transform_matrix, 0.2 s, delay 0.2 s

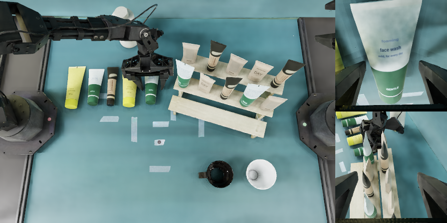R 90 -254 404, 33 80 -50, 92 -39 0, 62. L 124 76 17, -38 -8 -92, 1 -100 8, 57. Camera -173 -2 778, 27 3 -96, 2 -100 -3
right matrix: 0.198 0.922 0.334 0.090 0.463 -0.388 0.797 -0.254 0.864 -0.003 -0.504 0.404; gripper: 0.062
left matrix: 0.924 0.013 -0.381 0.124 -0.019 -0.996 -0.081 0.076 -0.381 0.083 -0.921 0.017; gripper: 0.057

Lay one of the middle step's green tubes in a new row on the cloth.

right matrix: 0.198 0.922 0.333 0.090 0.465 -0.388 0.796 -0.254 0.863 -0.003 -0.505 0.404
left matrix: 0.986 -0.045 -0.159 0.111 -0.065 -0.990 -0.121 0.081 -0.152 0.130 -0.980 0.063
